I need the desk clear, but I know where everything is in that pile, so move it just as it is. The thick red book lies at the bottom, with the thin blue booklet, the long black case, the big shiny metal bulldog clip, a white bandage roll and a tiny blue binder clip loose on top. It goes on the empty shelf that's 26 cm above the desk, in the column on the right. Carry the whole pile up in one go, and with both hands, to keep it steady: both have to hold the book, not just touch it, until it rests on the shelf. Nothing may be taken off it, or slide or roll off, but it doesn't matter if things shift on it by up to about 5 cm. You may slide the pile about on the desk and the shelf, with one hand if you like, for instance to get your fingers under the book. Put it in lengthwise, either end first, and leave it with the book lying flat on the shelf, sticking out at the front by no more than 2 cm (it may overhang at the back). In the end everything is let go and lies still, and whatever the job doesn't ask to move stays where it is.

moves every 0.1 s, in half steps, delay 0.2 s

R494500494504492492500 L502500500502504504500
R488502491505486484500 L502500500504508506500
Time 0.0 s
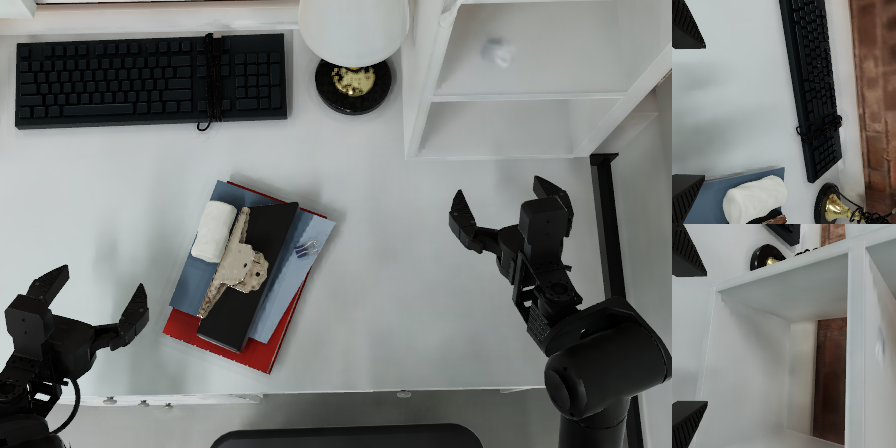C575 R557764338482555581598503520108e585760218 L418772306520559578597499476108e421754179

R471508473510470465500 L508504498507520514500
R454508464518454449500e653430481 L510506500509528522500
R435520443521442439493e670396492 L514510497515538529493
R425524433525438433493 L516510495520546535493e447450472
R412528422527436433490 L516518493522548537490e445454485
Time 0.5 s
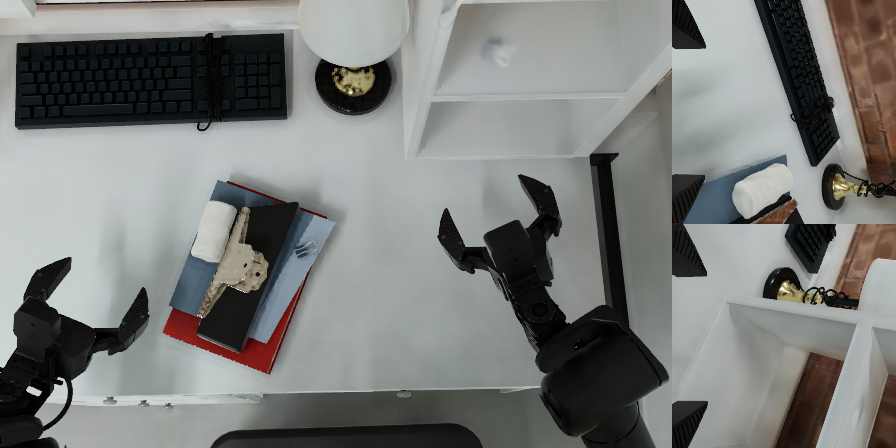C575 R549763333475550583582465545107e607749217 L421770308527554580588519457107e415749175

R408524420531436434493 L518514495526550539493
R408522420535436436492 L518516495526550537492
R408522420537436438494 L516512497528548537494
R410522420535444444492 L512510499532546535492
R408522418538448448494 L514508501536546534494
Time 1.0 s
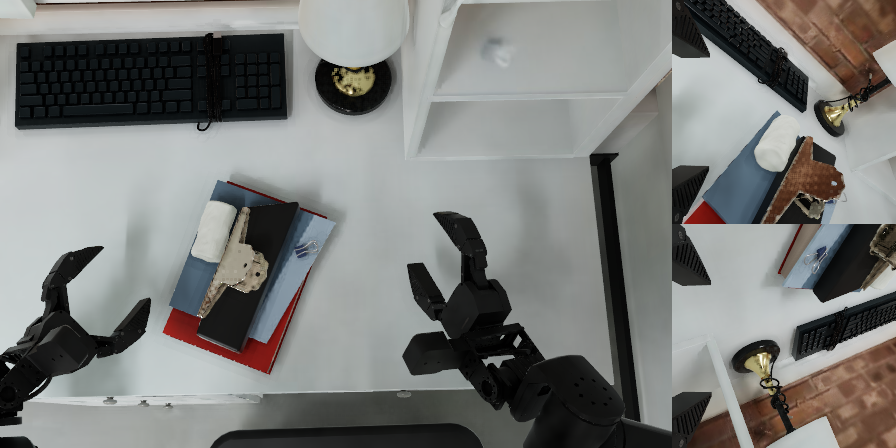C575 R527766316458543580515417553094e627728227 L426772307546546576548559435094e403741176

R402522416532454464492 L512508501538544534492
R400524415525458479494 L514506501538544532494
R410526420512470493492 L514504503539540528492
R417518430506478502495 L514502505539540526494
R423516433504480506493 L512502503535534520493
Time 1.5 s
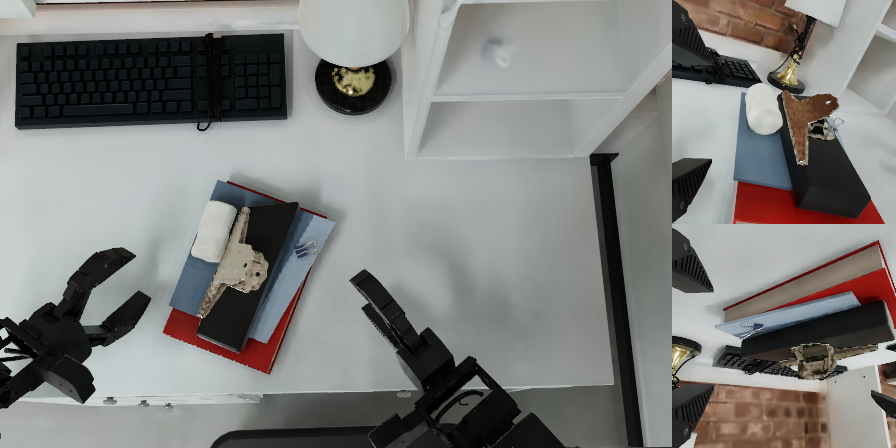C575 R504770297440535572477406527084e623732232 L431773306563537568499588453084e394739189

R431514441504482506495 L510498506531528517495
R446512452502486504495 L508498504523522511495
R456508462502488504500 L506494506518518505500
R471506475502492502500 L504498506510510502500
R483506483 L502498504504504500500
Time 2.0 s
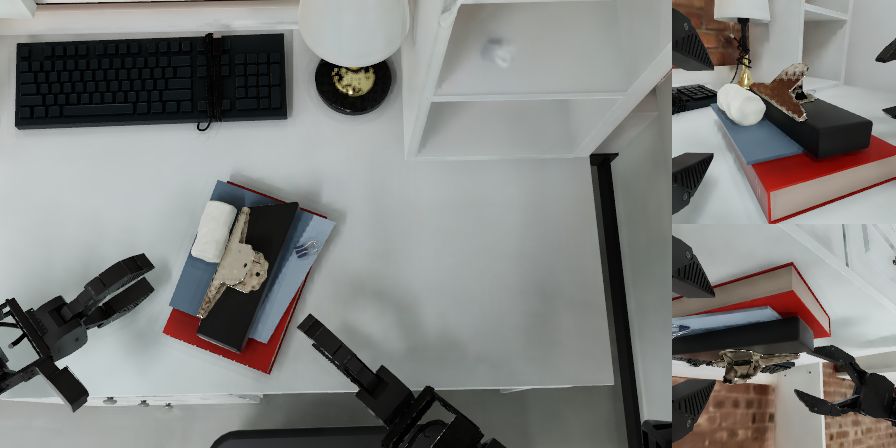C575 R487772283428529563477404519077e617740232 L434773307575530559477595481076e392741201

R492504490
R496502494
hold
hold
hold
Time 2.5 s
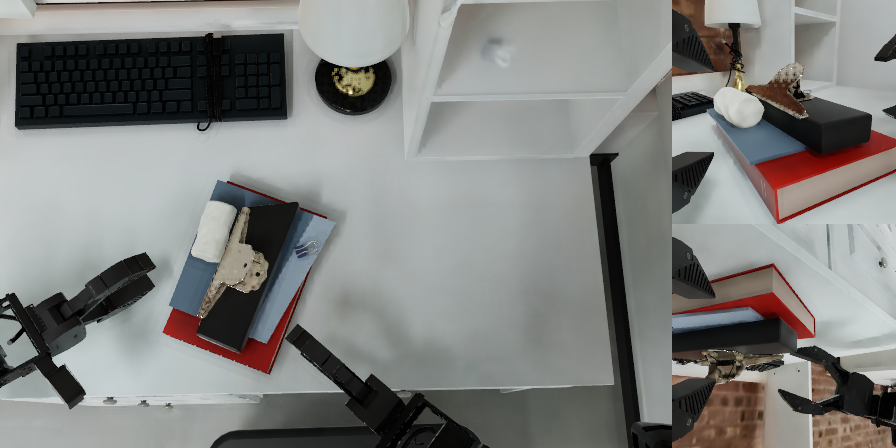C575 R486773282428529562477404518076e615742232 L434773307576529558477596482076e392742203

R494510504 L508508502
R486518511 L516516501
R481524517 L524524501
R477526521 L528528503
R481524519 L524522503e506504498
R485518517 L518514503e498498498
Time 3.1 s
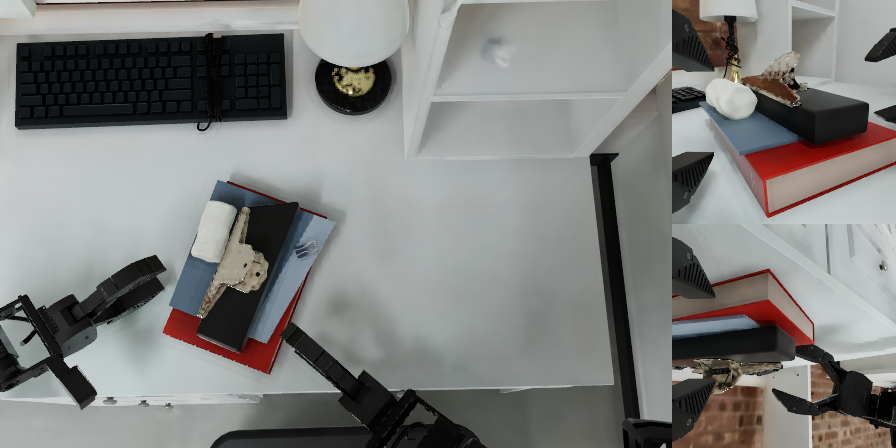C575 R482778284428530562477405519076e612744233 L439778307576530558477596482076e394745203

R481510515 L520512495
R477502513 L524506491
R478498511 L524502491
R480498511 L520500493
R490498506 L521500487
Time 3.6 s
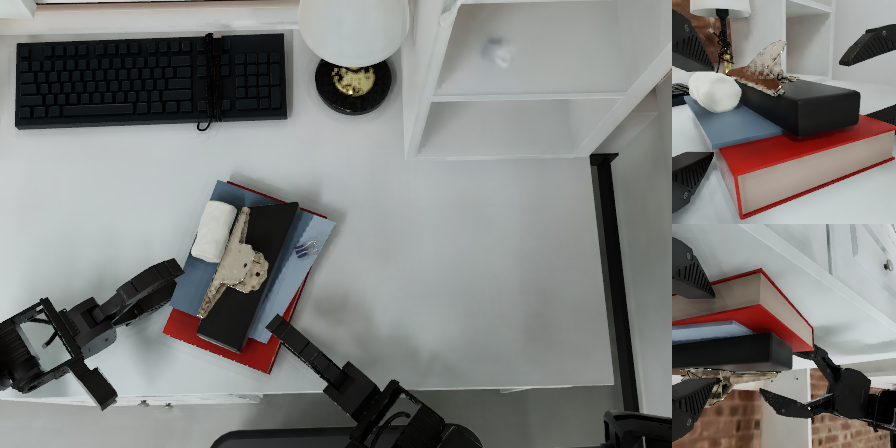C575 R477781286428530562477405519076e608747234 L443781307575530559477596482076e396746201

R500494504 L529498479
R516494497 L541498468500508498500
R528494491500502502500 L550498460500510498500
R537492484 L562498451500510496500
R543490478502502504500 L568498447498508496500
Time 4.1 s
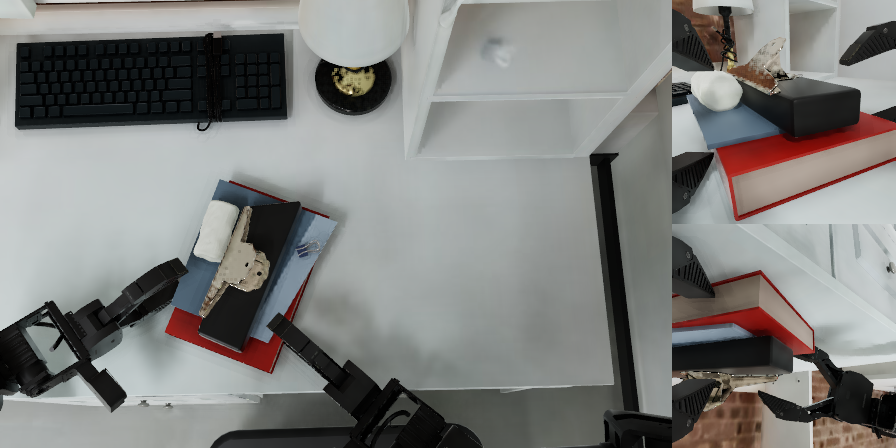C575 R480782286429531563476405520077e609746233 L446781305574530560475595482076e399748197

R549490478 L572498445498508496500
R549492476500502502500 L571496443500510496500
R547492474 L571496443500510496500
R545490472500502502500 L571496443500508498500
R545490474 L572494445500508498500
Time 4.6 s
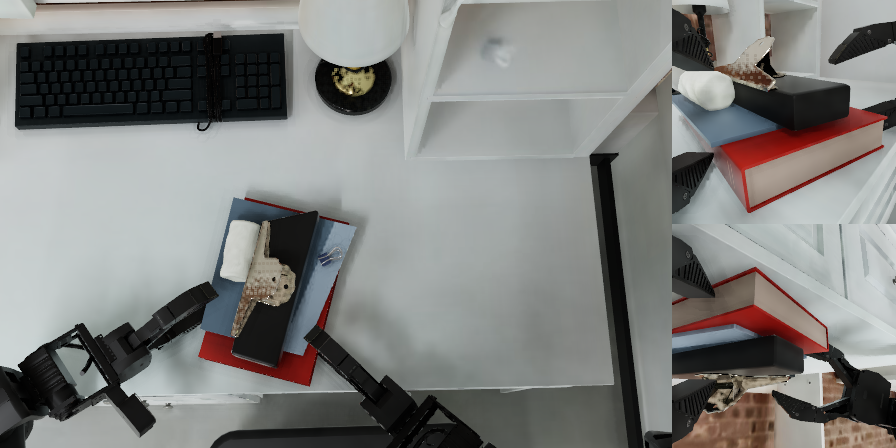C575 R494782281431530565477405520078e619738228 L458781296575530559475595482077e405750188

R545490472500502504500 L572492445500510496500e522496461
R539490474 L566492449500508496500e518496465
R533492476 L560492453500508496500
R519490483 L548492464500508494500
R507490486500500502500 L537492472500506496500
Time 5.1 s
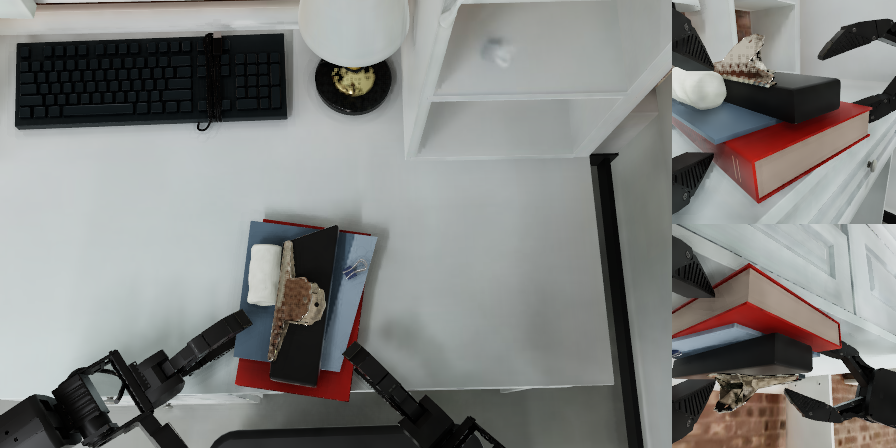C575 R508782276433530567478405521078e627730223 L470782286576531557474595482077e411750180

R496490490 L527492479500506496500
R490490492 L521492483500506496500
R488490493 L519492485502506496500
R488490495 L519492485502506496500
R488490495 L519492485500504496500
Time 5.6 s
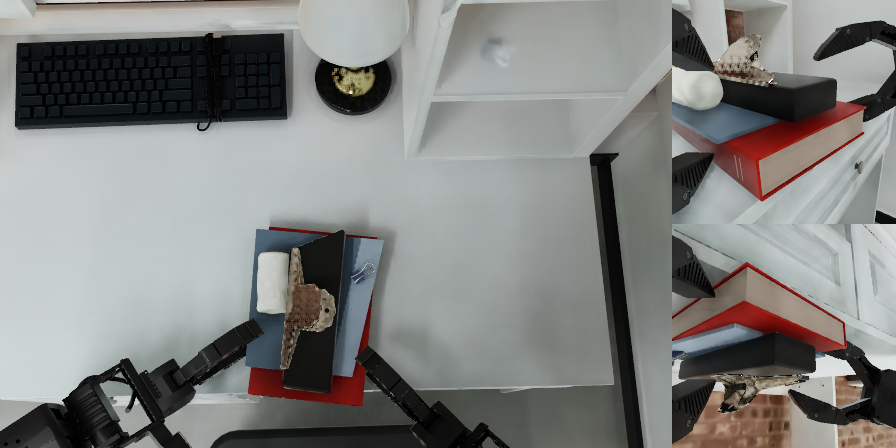C575 R510782275433531568477405521078e628727222 L472782285577531556474595483077e413750178

R488490495 L519492485500504496500
R488490495 L519492485500506496500
R488490495 L519492485500506496500
R488490495 L519492485500506496500
R488490495 L519492485500506496500
R488490495 L519492485500506496500
R494490490 L525492481500506496500
R499490488 L529492477500506496500
R513488479 L542492464500506496500
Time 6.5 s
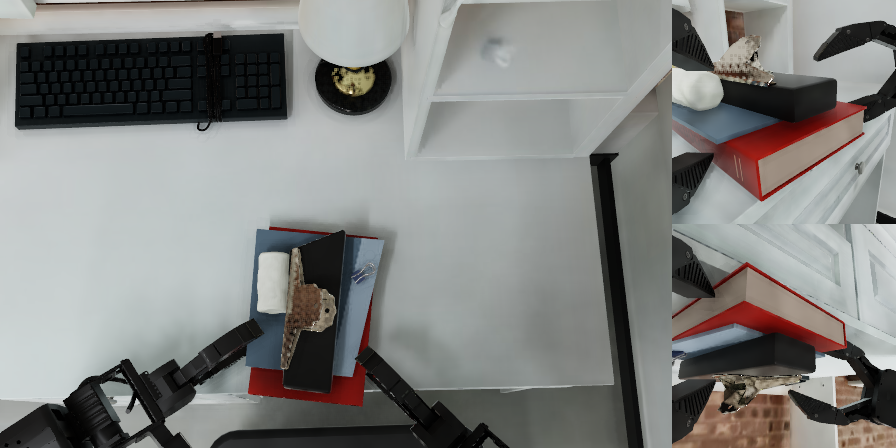C575 R510782275433531568477405521078e629726222 L472782285576531557474595483077e414750177

R523488473500500504500 L552490456500508496500
R531490471 L558490449500508496500
R531490471 L560490449500508496500
R531490473500500504500 L558490449500506496500
R529490471500502504500 L556488451500506496500
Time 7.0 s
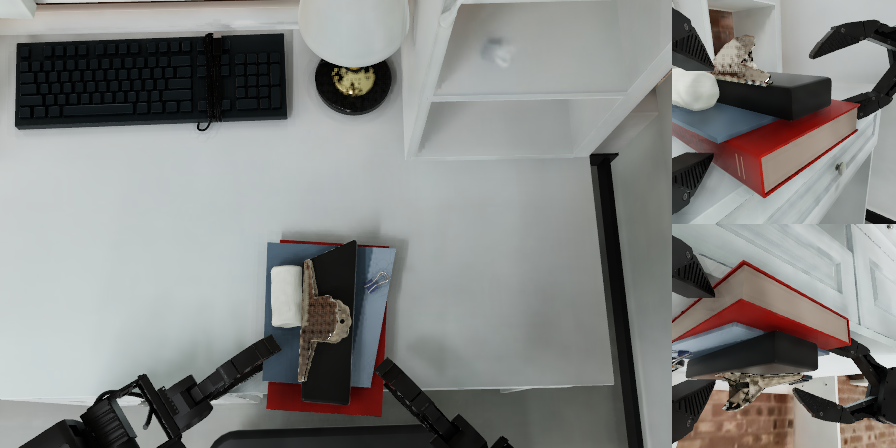C575 R520781270434530569478405521078e633720220 L482782276577531555474595483077e418748171

R517492477 L546488460500506494500e497480474
R507492484 L537488470502506494500e483480483
R510492490 L515490477500506496500
R514494491 L497492482500506496500
R525496485502508506500 L479496469504504494500
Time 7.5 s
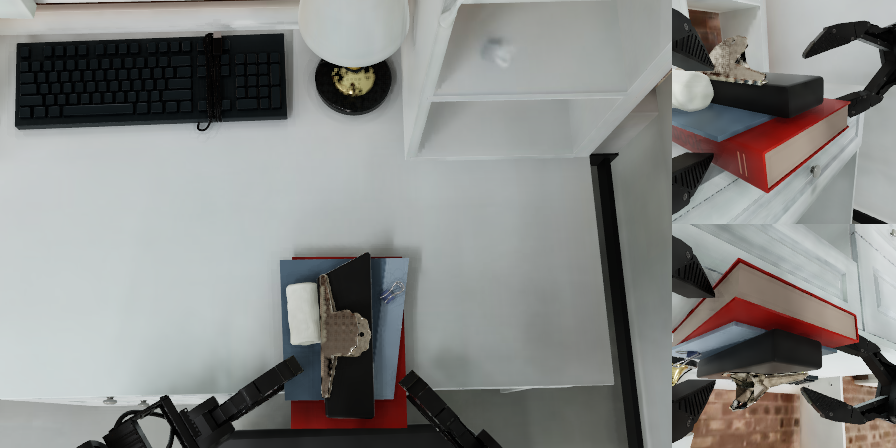C575 R526781266435530570479405521078e634716217 L487781271578531554474595483077e420745165

R539502478504520506500 L466504454504502494500
R528530449512536509500 L463528426507504486500e500460460
R513546433521548515500 L466544407513506477500e502460462
R489556436519528519500 L485552429513504473500
R482552465523506515500 L502548462513502471500
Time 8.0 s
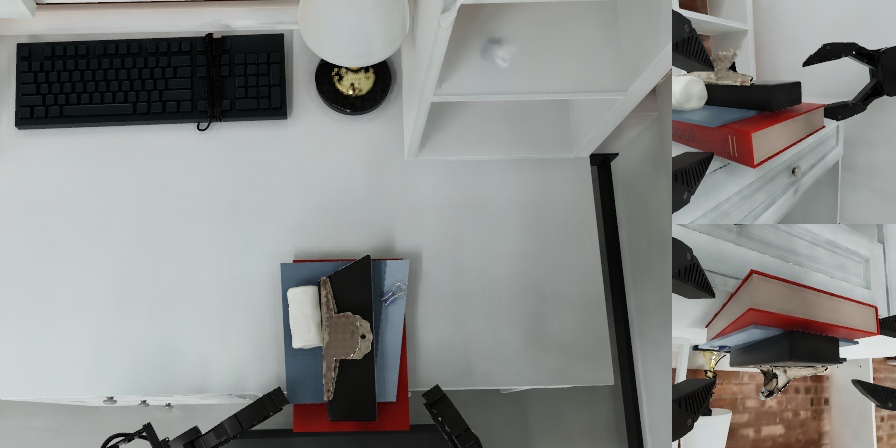C575 R533783259452514587492401512076e629725211 L481784257584516552486599493076e420741161

R470532497518500507500 L534528494507500482500
R448514506508500502500 L554512507504500492500
R444500511504502502484 L555498511502500496484e502506506
R450500510502500502484 L549498514500498498484e492502506
R472498507500500500488 L528500505500500500488
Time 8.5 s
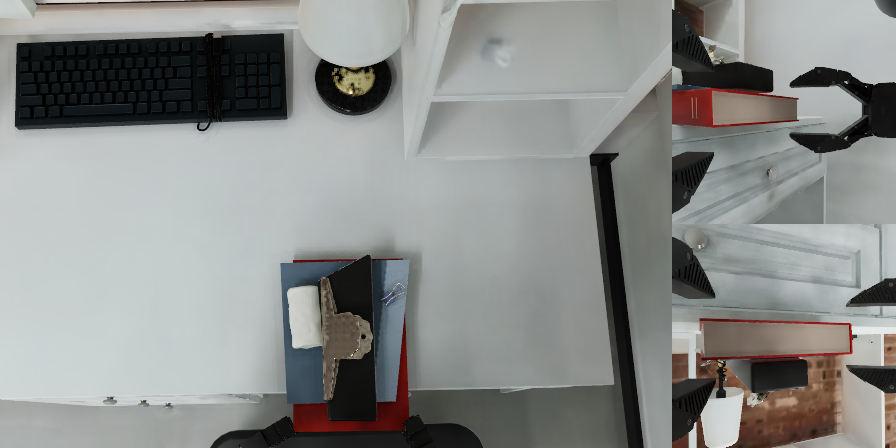C575 R523790255454500589500400500073e616742203 L489790254586500552500600500073e423742161

R492498504500500500495 L510496500500502500495
hold
hold
hold
hold
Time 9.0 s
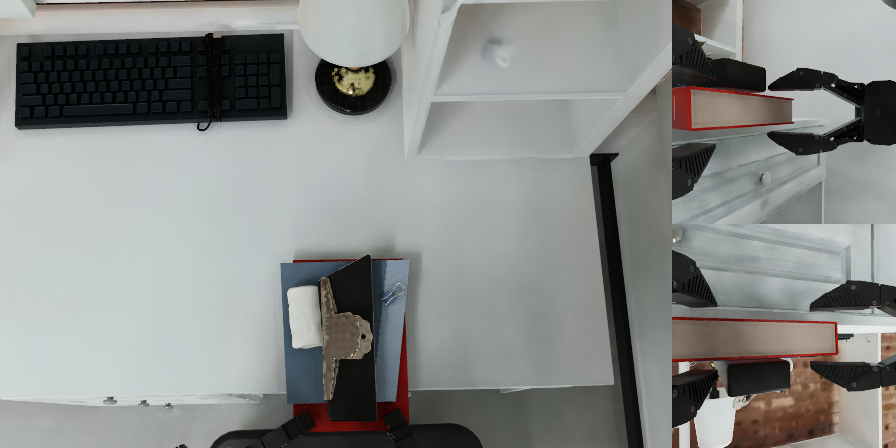C575 R520790256454500589500400500061e613745203 L492790254586500551500600500060e422742161

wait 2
R502500500500500500481 L500500500500498500481
R502500498500498500481 L502500498500498500481
R502500498500498500460 L502500498500498500460
R502498500500500500460 L500498498500498500460
R500498500500500500464 L500502500500500500463e484492501
R500498500500500500464 L500502500500500500463e480492503
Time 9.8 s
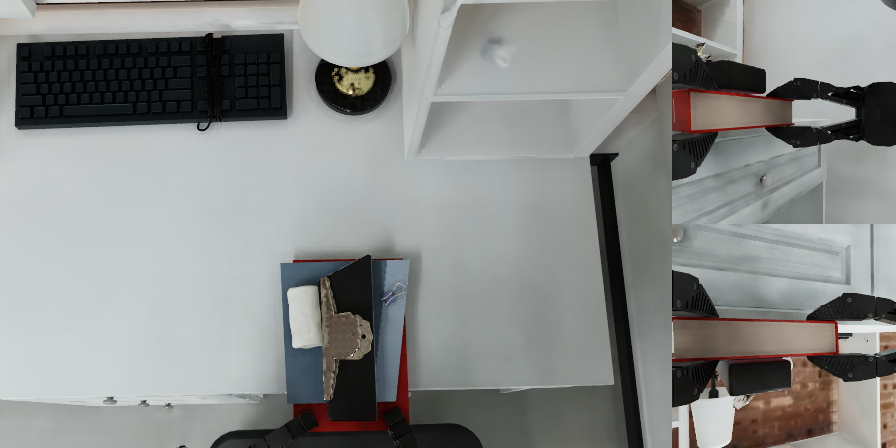C575 R520790256453500589500400500037e614744204 L493790254585500552500600500037e422741161

R500492502500500500464 L502496500500500500463
R500486502 L502488502
R505474514 L505476512
R509462524 L509464524
R522454545 L522458545
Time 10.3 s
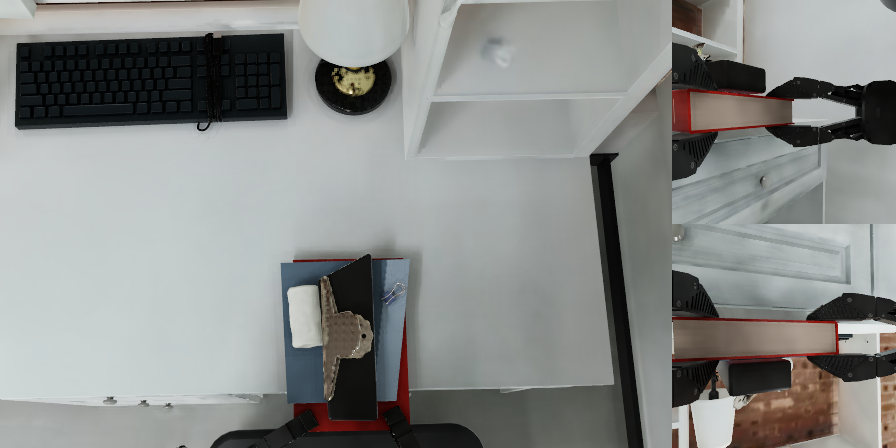C575 R520788257453502588500400502037e616742205 L493788255585501552500600499037e420742162

R531454559 L531456561e494530534
R541448574506502500490 L542452576e494542550
R550446582506504500490 L550450584504502500490
R560442585506504500490 L562444587
R568438583 L568442583506502498490
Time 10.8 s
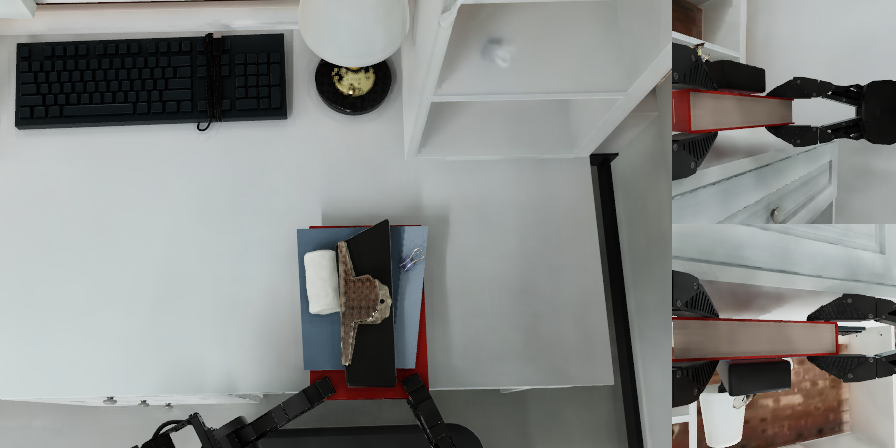C575 R529779272455502589500400502037e625732211 L502778270586502551499600498037e421748170

R573430571506502500490 L573434573506502498490
R577422563506502500490 L577426563e517538571
R576414551506502500490 L578418550504502498490e511530566
R576408541506502500490 L578412540
R571402529506502500490 L573406531504504498490
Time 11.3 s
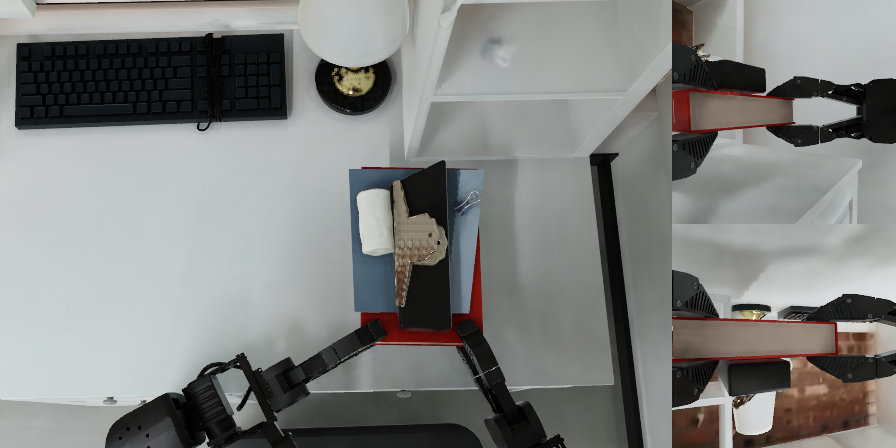C575 R548764288457502590500400502037e635708219 L520763286587502550499600499037e427760187

R567396525506502500490 L569400525e523522565
R563392519508502500490 L563396519e513516569
R561390513508502498490 L561394513504504498490
R552394510506502498490 L554400509
R546398508506502498490 L548404508
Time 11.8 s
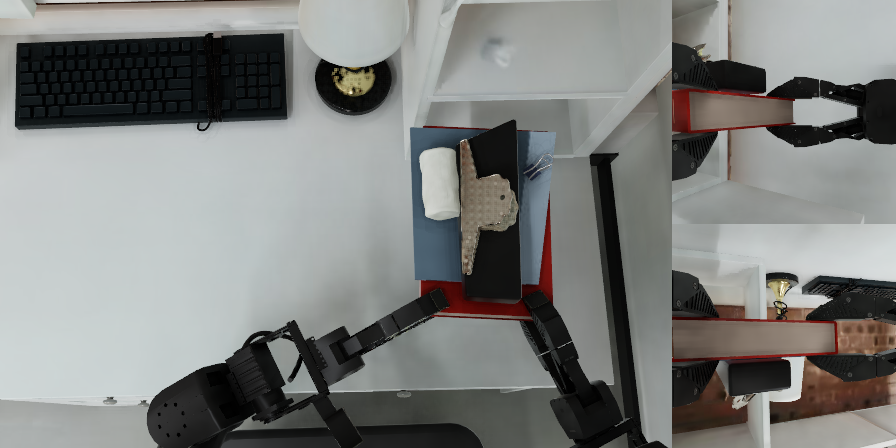C575 R566741292459501591501400502037e637673221 L538740292588502547499600499037e433765203

R536418504506502498490 L536422504e501502568
R528432503506500498490 L528436503504502498490e479498571
R516452501 L518456499
R510466502 L510470502
R504482502e495492482 L504484502e487496523
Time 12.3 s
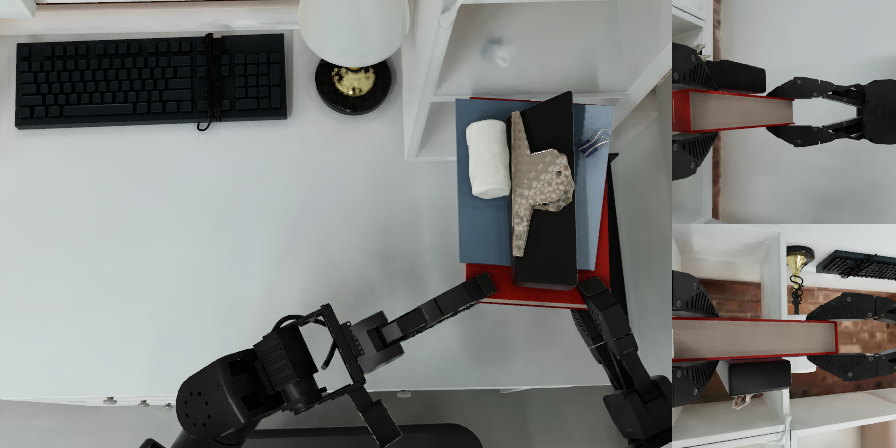C575 R575723293460501592500400501037e627646218 L547723293589500545500600501037e438767216

R500490502e501502486 L502492502e481496517
R500492502 L500496500
R500494502
R500494502
R500494500
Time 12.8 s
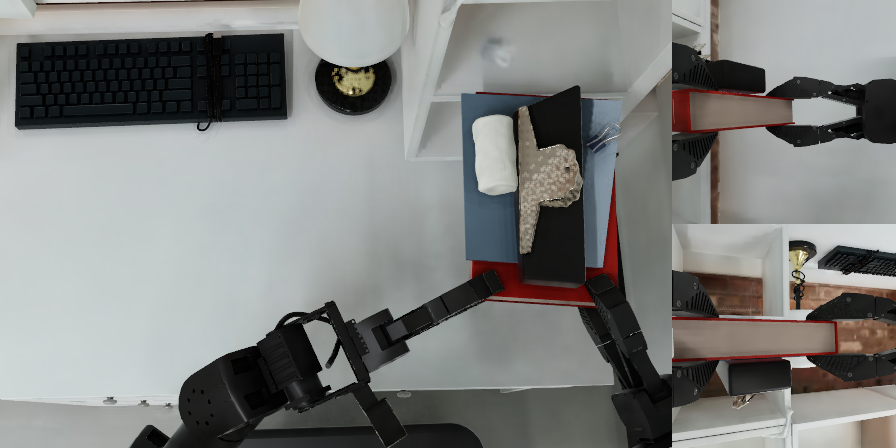C575 R575721293460500592500400500037e625643215 L548721293589500546500600501037e437766221

R500494500
R500494502
R500494502
R500494502
R500494500
R500494500
R500494500
R500496500
R500496510 L500498510
R501496520 L503498518500498500490
R504496544504496500490 L506500540
R507496560 L509502556500496500490e481486559
R508494582504494500490 L508498576500494500490e478480577
R506494596502494500490 L510500588500494500490
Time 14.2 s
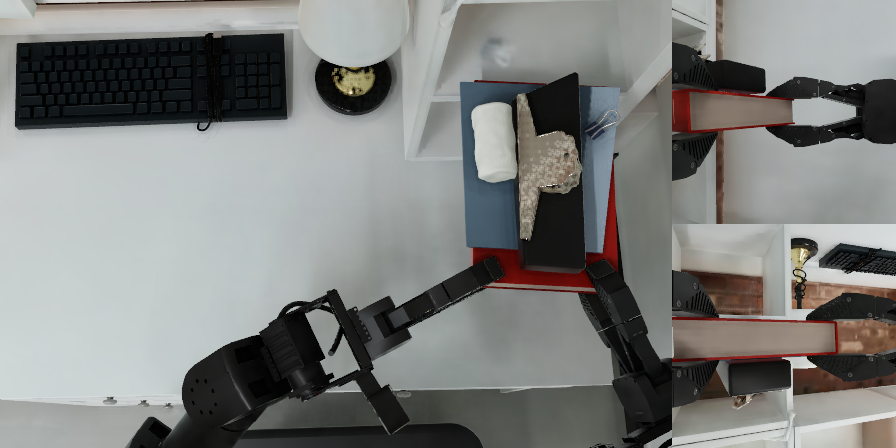C575 R576722301459500591500400500037e627646216 L548721300588500547500600501037e438765226

R507492602504494500490 L509498598
R505492604504496500490 L507498600502496500490e496468580
R503492604 L503498602e488462583
R501492604504496500490 L503498600
R501496602 L503500600502498502490
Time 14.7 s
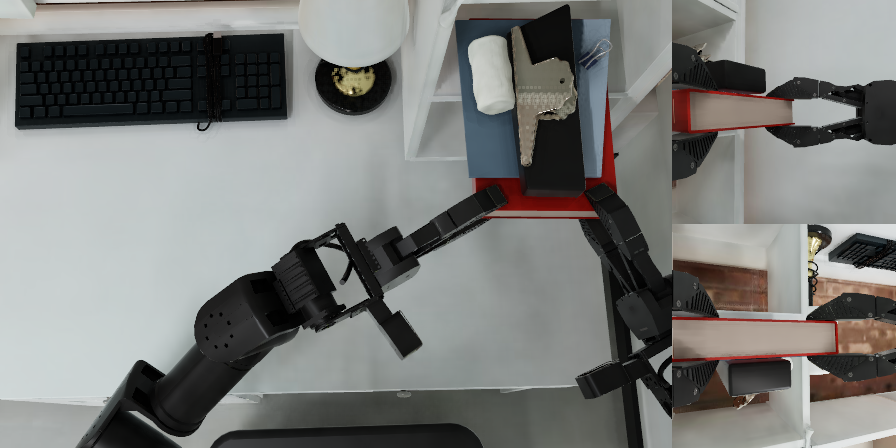C575 R578722326455500589500400500037e633658220 L550722324586499551500600501037e436758245

R501494600 L503500600
R500496584 L500502584e493452562
R499498570 L499504570e487454555
R498502546 L500506544
R499504526 L501508526
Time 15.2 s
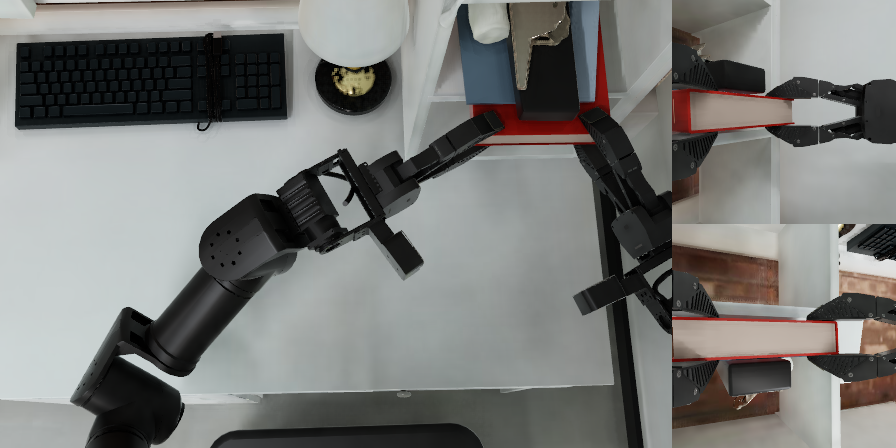C575 R578724349454500589499400500037e638675226 L550723346586499552500600501037e436750259

R501506512 L503512512
R500506504 L502512504e486490507
R500506502 L502512502e482488507
R498508502 L502512500
R498506500 L500510500
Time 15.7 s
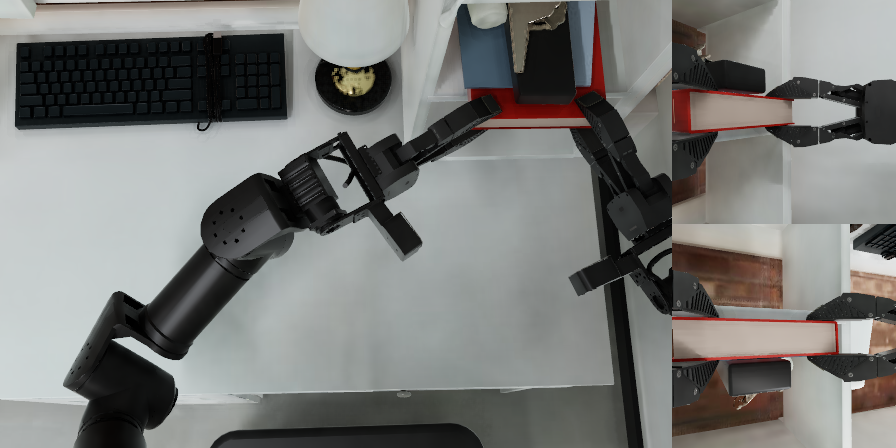C575 R578726352454499589500400499037e639683227 L550726350586499552500600502037e435746263

L500508500
L502508500
L502508500
L502508498
L502508498
L502508500
L502508500
L502508498
L502508498
L502508500
L502508500
L502508498
L502508498
L502508500
L502508500
L502508498
L502508498
L502508500
L502508500
L502508498
L502508498
L502508500
L502508500
L502508498
R500500500500500500516 L502504498498500500515
R500496500500500500516 L502502500498500500515
R500496498500500500526 L502502496498500500526
R502496496500500500519 L500504494498500502519
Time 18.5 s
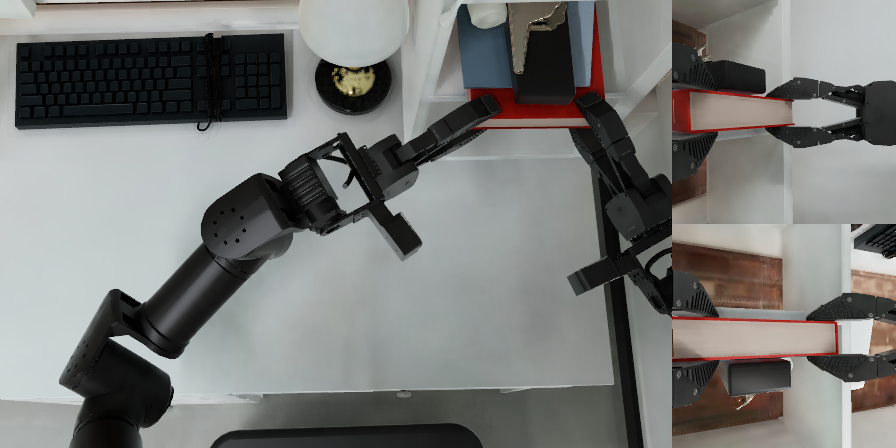C575 R577726352454499589500400498050e639682227 L550725349586498552501600502049e433746263

R503498476500500500511 L501506476498500502512e482502493
R502500458 L500508460498498500505e475508483
R502512454 L504518448
R502518454 L506524448
R503536470 L503540468
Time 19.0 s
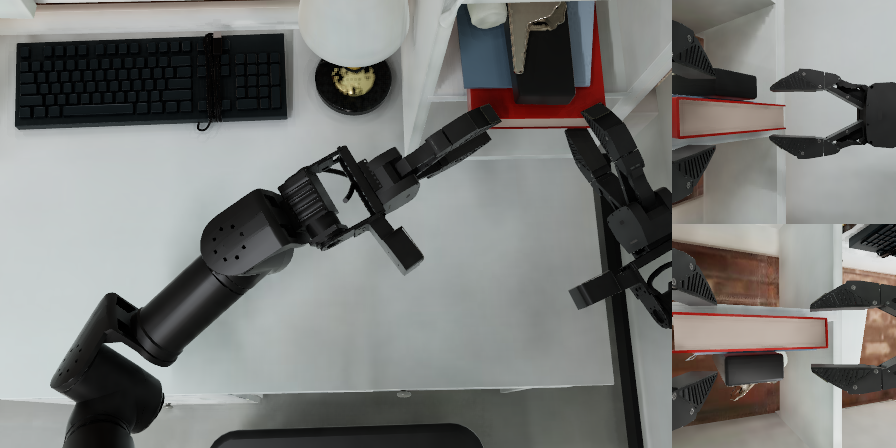C575 R577726344454498589500400497064e638679227 L550725341585498552501600503064e430747260

R503550484 L501554482
R504542502 L498550504
R503528516 L499540518
R501512524 L499524526
R501504524 L501514524
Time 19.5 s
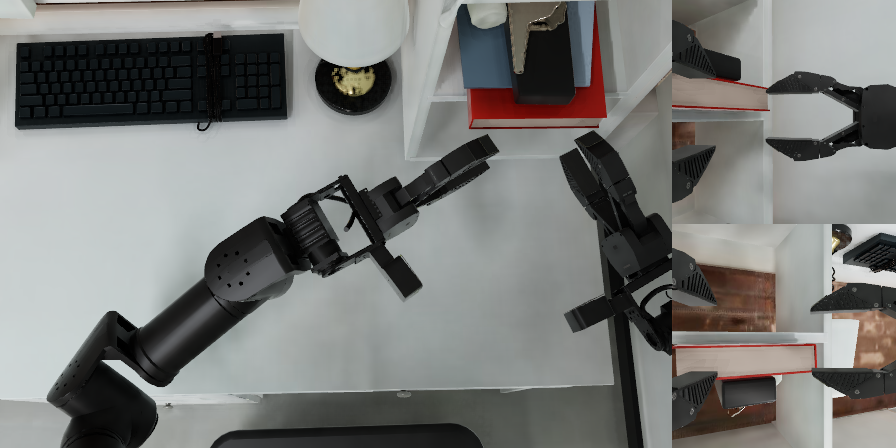C575 R578734342454499589499400499064e638680227 L550733340585498552501600503064e429749257

R503498528 L501510528
R503496532 L499508532
R504494536 L500508534
R502494534 L498508534e503478526
R501494532 L498510534e501476524
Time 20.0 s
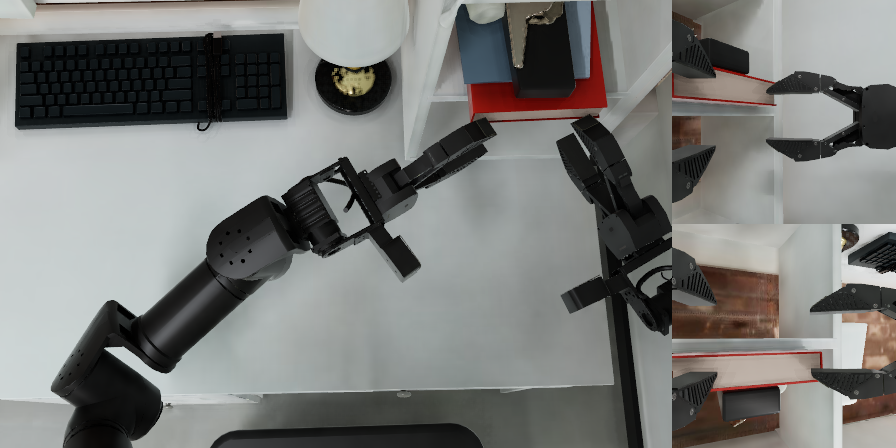C575 R577735349454499589499400499064e639688228 L551733346586498552501600503064e430747261

R501494530 L498512534
R503494522 L497512526
R503494516 L497510518
R502496508 L496510510
R502496504 L498510506
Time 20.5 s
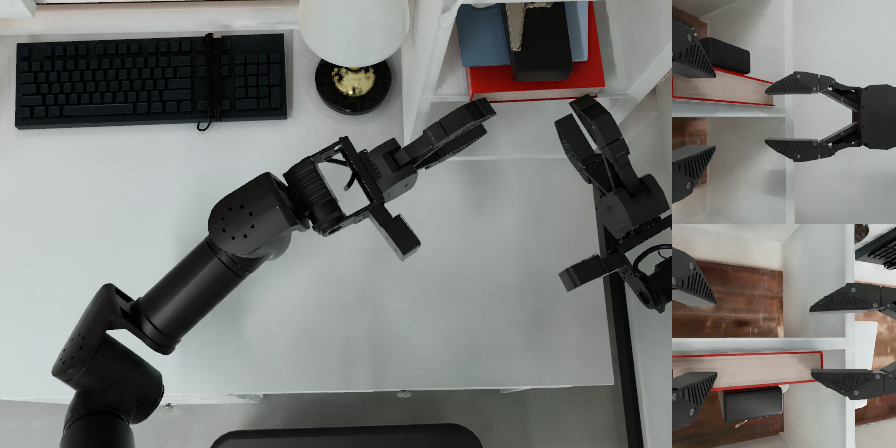C575 R577735355454499589500400499064e638695229 L550733352586498552501600503064e431743265

R502498502 L498510504
R502498502 L498510504
R502498502 L498510504
R502498502 L498510504
L498510504
L498508504
L498506502
L498504502
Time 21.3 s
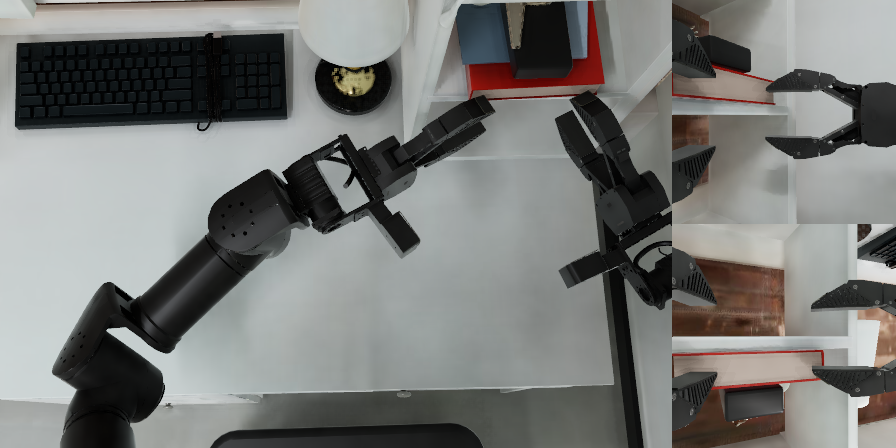C575 R577734356454499589500400498064e638695229 L550734352585498552501600502065e431743265

L500504502
L500504502
L498504502
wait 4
R503500486 L497502488
R505500472 L495502474
R508506448 L495498444
R511508427 L494496424
R513512425 L496496420
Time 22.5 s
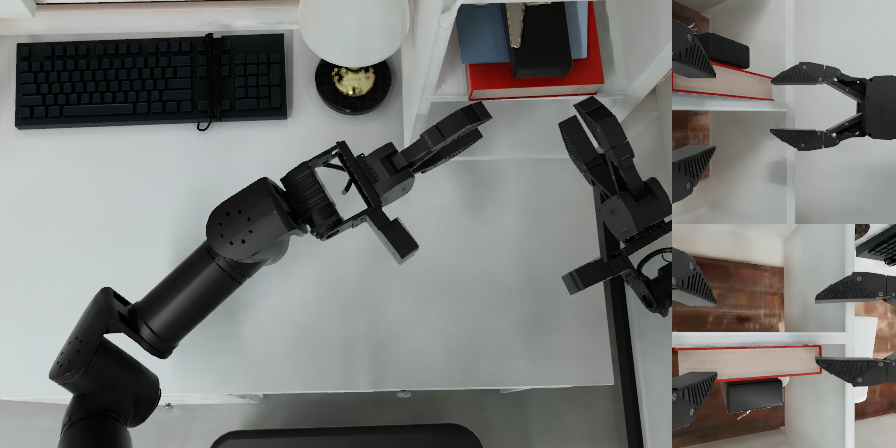C575 R579733350454497589501400497064e638689228 L549735348585500553500600501065e429745262

R511514431 L497494426
R508510452 L498494448
R505508470 L498494466
R503504486 L499496486
R502504494 L502496494
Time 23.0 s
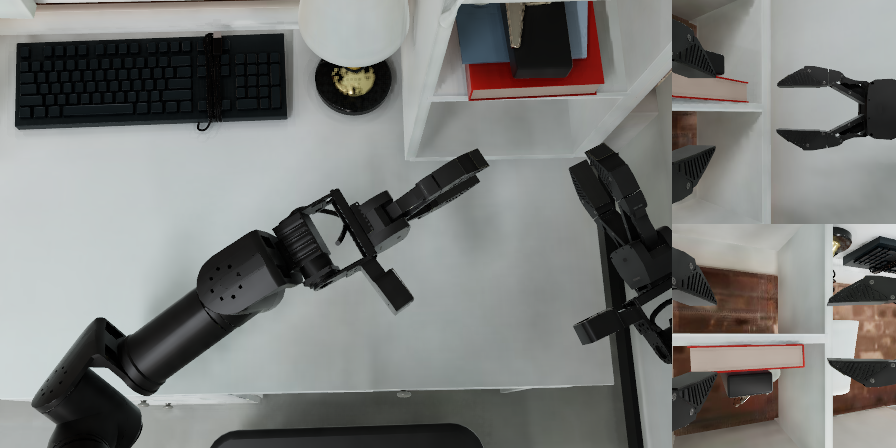C575 R581734336454498589500400498064e638675226 L548735333585499552500600501065e424750254

R500504498 L502496496
L502496496
L502496496
L502496496
L502496496
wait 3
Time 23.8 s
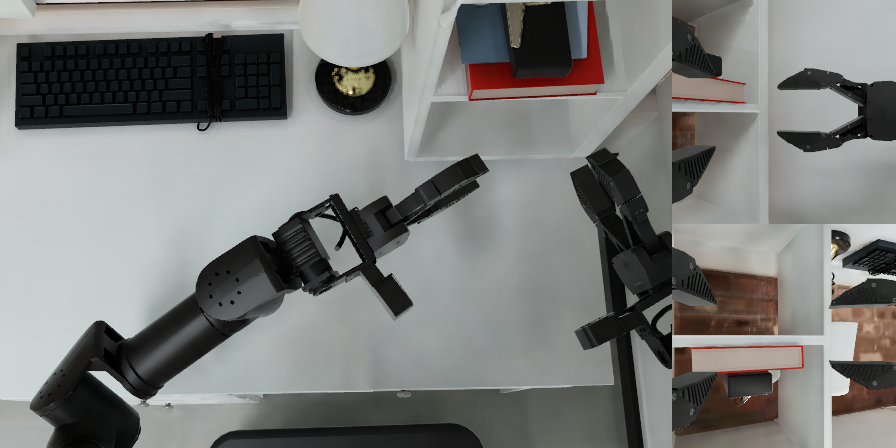C575 R581734336454499589500400498064e638674226 L548735333585499552500600502065e423750253

hold
hold
hold
hold
hold
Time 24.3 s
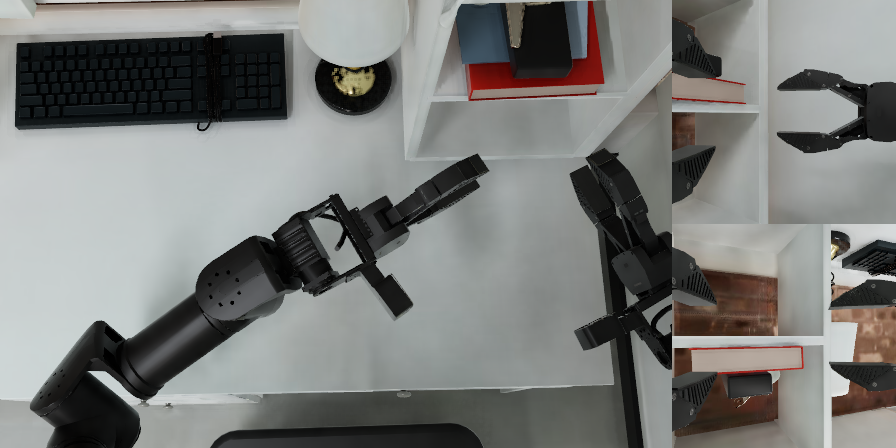C575 R581734336454499589500400498064e638674226 L548735333585499552500600502065e423750253

hold
hold
hold
hold
hold
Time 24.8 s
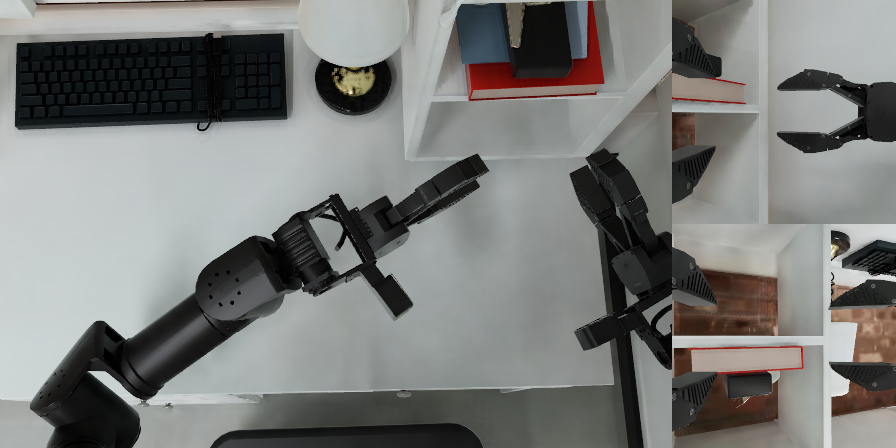C575 R581734336454499589500400498064e638674226 L548734333585499552500600502065e423750253

done
